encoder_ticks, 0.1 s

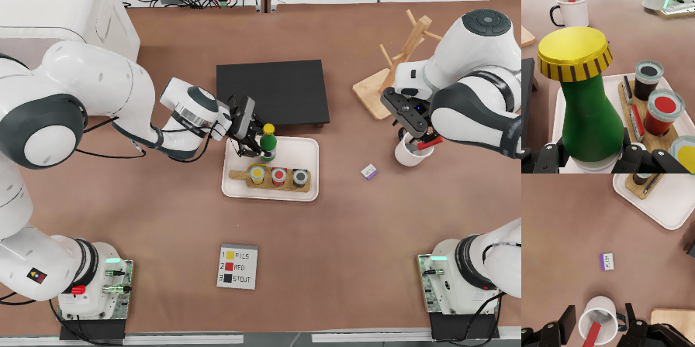R joints 33 -31 -1 -151 -1 119 -90, 307 -335 262, 0 0 -100, 83 56 0, 58. L joints -31 28 -15 -124 -90 143 142, 356 10 78, -20 -75 -63, -97 25 2, 53. Camera -96 26 1037, 35 1 -94, -1 -100 -2
2419,1693,2037,326,2038,3408,1024,58,1700,2368,1879,641,1029,3672,3662,53

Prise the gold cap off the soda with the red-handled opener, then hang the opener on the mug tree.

2419,1693,2037,326,2038,3408,1024,58,1696,2398,1877,668,1013,3678,3681,13
